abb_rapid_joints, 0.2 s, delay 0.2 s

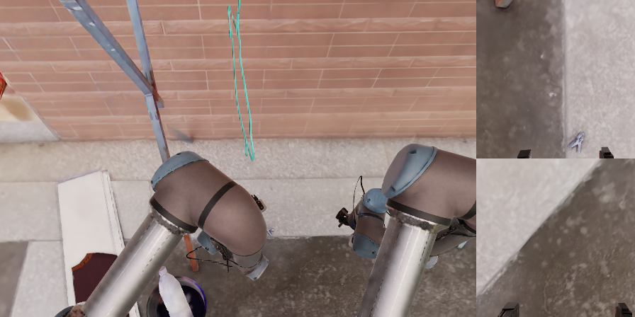R joints 71 -33 122 -179 -90 209, 479 -333 360, -1 0 -100, -74 -68 1, 75. L joints 51 -24 110 -184 -91 51, 513 57 322, 10 -10 -99, 99 1 10, 56. Camera 82 73 1631, 49 0 -87, 1 -100 0
T_ROB_R: MoveAbsJ [70.9,-33.2,122.0,-178.7,-90.5,209.0], vmax, fine, tool0;
T_ROB_R: g_MoveTo 74.7;
T_ROB_L: MoveAbsJ [50.9,-24.1,109.7,-183.7,-90.5,51.1], vmax, fine, tool0;
T_ROB_L: g_MoveTo 55.7;

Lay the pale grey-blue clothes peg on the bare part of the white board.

T_ROB_R: MoveAbsJ [70.9,-33.4,122.0,-178.7,-90.5,208.9], vmax, fine, tool0;
T_ROB_L: MoveAbsJ [45.6,-6.2,79.0,-164.8,-89.9,66.5], vmax, fine, tool0;
T_ROB_L: g_MoveTo 56.0;
